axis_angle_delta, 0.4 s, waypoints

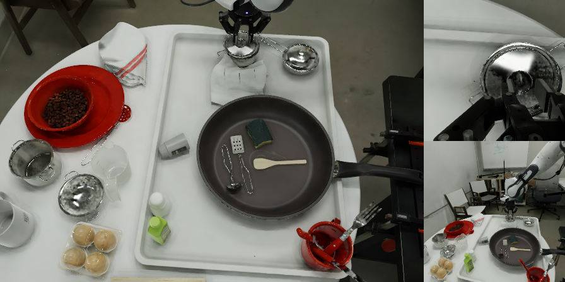R 563 -380 65, 0 0 -100, -99 -12 0, 30. Camera 557 303 785, 6 -45 -89, -99 -13 -1

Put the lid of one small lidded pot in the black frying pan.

position: 0.2 -0.2 0.0; rotation: -0.82 -0.35 -0.46 0.4; gripper: 3.0
